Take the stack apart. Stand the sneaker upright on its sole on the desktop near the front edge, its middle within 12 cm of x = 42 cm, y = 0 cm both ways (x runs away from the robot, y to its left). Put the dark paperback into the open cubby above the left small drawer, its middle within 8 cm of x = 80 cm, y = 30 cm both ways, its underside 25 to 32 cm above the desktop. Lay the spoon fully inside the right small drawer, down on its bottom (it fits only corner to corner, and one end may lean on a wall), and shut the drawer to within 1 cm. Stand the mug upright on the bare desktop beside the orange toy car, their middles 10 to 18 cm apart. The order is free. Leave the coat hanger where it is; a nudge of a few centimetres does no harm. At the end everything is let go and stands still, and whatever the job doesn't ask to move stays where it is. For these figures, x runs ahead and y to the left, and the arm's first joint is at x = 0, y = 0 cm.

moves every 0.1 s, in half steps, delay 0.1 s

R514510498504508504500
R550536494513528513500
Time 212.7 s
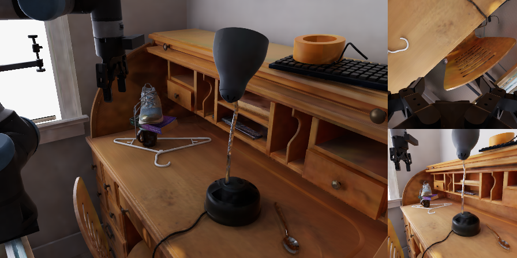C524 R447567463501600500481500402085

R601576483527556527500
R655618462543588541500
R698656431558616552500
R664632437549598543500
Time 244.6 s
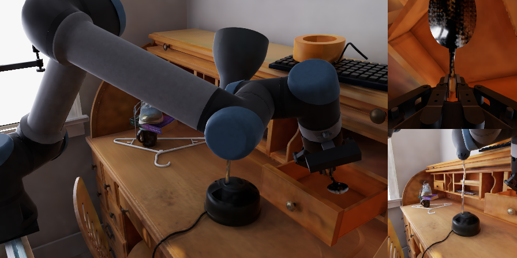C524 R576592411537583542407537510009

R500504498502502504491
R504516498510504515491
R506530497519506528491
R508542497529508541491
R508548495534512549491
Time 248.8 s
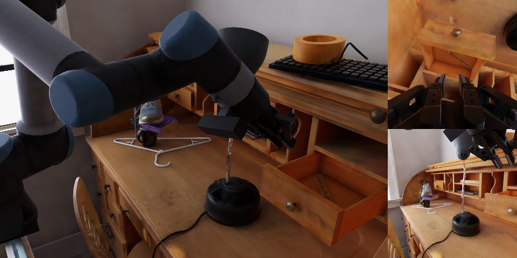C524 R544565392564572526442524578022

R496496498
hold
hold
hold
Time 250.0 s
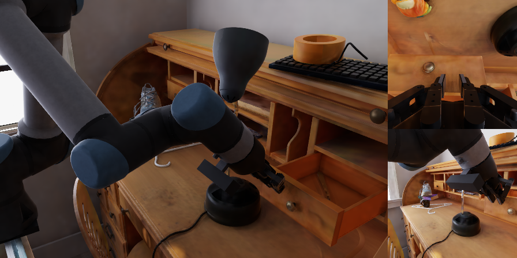C524 R543595399558574534448502585022

R501514508
R501508506
R500504504
hold
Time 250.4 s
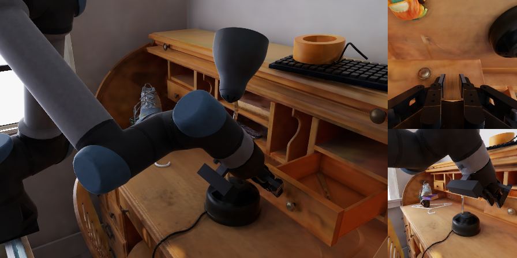C524 R543597400557574535448500585022

hold
hold
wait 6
R511498505500500500522
R521498510500500500522
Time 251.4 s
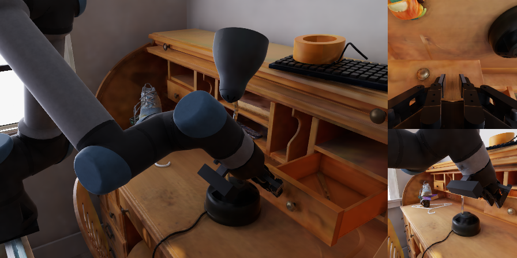C524 R543598400557574535447500585022

R530498517500500500522
R539500522500500500522
R543502523500500500514
R539502522
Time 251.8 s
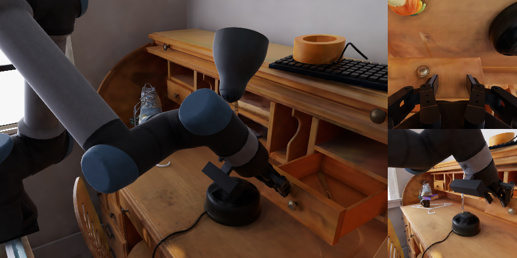C524 R547597402557574535447500585044

R539502522
R539502522
R541502524
R543502525
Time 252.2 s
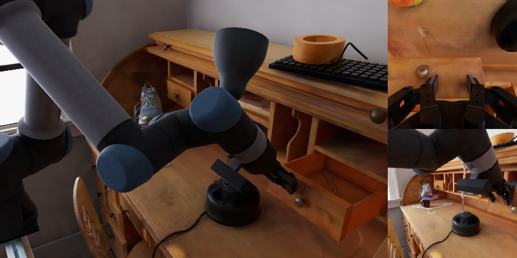C524 R550597404557574535447500585044

R545502525
R545502527
R545502527
R539502522
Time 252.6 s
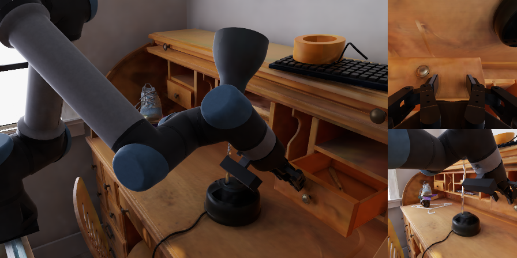C524 R555597407557574535447500585044

R539502522
R539502522
R541502524
R543502525
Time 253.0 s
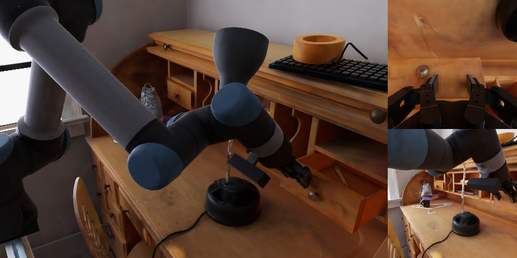C524 R560597410557574535447500585044

R545504525
R545504527
R547504527
R539502522
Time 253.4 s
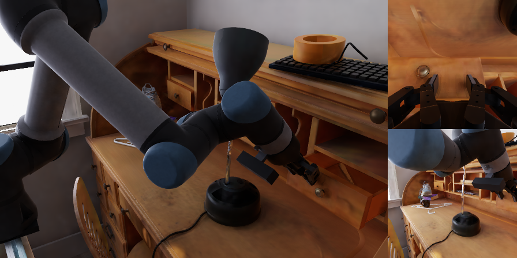C524 R565597413557574535447500585044

R539502522
R539504522
R541504524
R543504525
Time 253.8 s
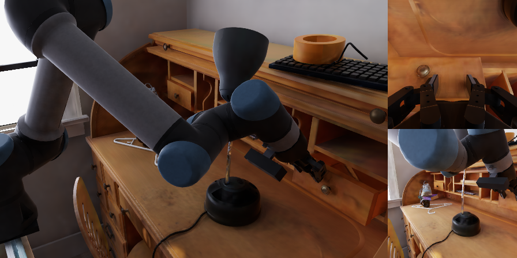C524 R569597416557574535447500585044

R543504525
R545504527
R537504522
R526504515
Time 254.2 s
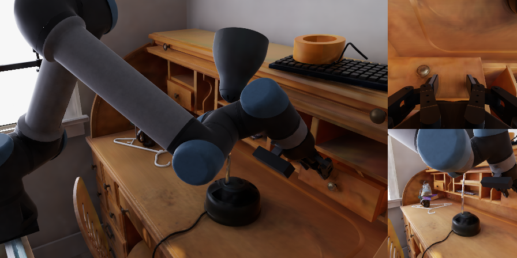C524 R574597419557574535447500585044

R517504510
R483484490
R452462471
R414436453
